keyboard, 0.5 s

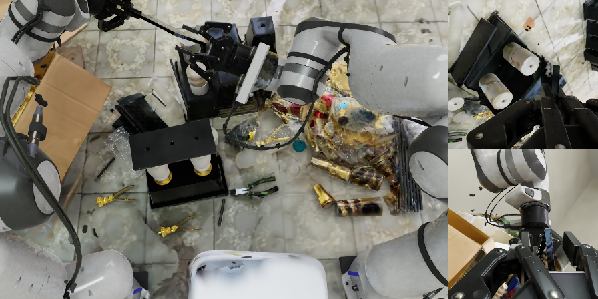R -104 722 546, -92 -33 20, 37 -59 72, 45. L -238 784 672, 55 77 31, 40 -57 72, 8. Camera 1134, -2 93 36, 100 2 0

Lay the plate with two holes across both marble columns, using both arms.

R> d6 f3 s2 x43 L> a1 x8
